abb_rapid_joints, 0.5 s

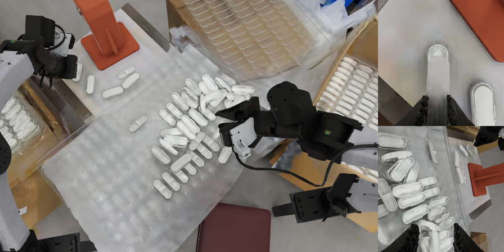R joints 44 66 41 -9 -14 -66, 229 -121 184, 41 73 -55, 70 13 70, 33. L joints -13 130 106 -43 0 1, 516 282 54, 36 -8 -93, -25 -97 -1, 18. Camera -1 0 830, 33 -6 -94, -17 -99 0
T_ROB_R: MoveAbsJ [44.4,66.2,41.4,-9.3,-13.9,-66.1], vmax, fine, tool0;
T_ROB_R: g_MoveTo 32.8;
T_ROB_L: MoveAbsJ [-12.7,130.2,105.9,-43.4,0.0,1.0], vmax, fine, tool0;
T_ROB_L: g_MoveTo 18.0;

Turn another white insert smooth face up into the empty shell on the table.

T_ROB_R: MoveAbsJ [44.3,66.4,41.4,-9.0,-13.9,-66.1], vmax, fine, tool0;
T_ROB_R: g_MoveTo 33.4;
T_ROB_L: MoveAbsJ [-12.6,131.4,106.8,-43.7,0.2,1.4], vmax, fine, tool0;
T_ROB_L: g_MoveTo 13.6;
